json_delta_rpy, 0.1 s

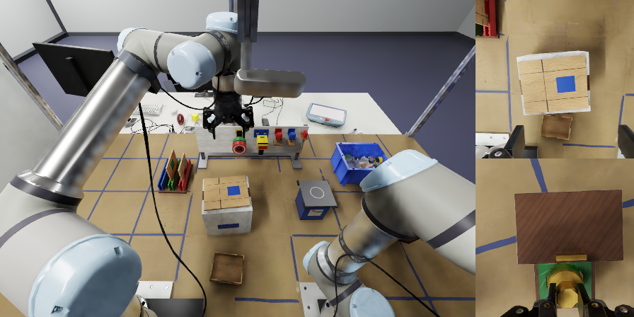R 321 -665 74, 0 0 -100, -96 29 0, 23. L 423 19 496, 0 0 -100, 4 -100 0, 87. Camera -70 -12 926, 68 1 -73, 0 -100 0

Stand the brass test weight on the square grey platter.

{"right": {"position": {"x": 0.4, "y": -0.8, "z": 9.2}, "rotation": {"roll": -0.1, "pitch": -0.1, "yaw": 0.0}, "grip": 0.00}}
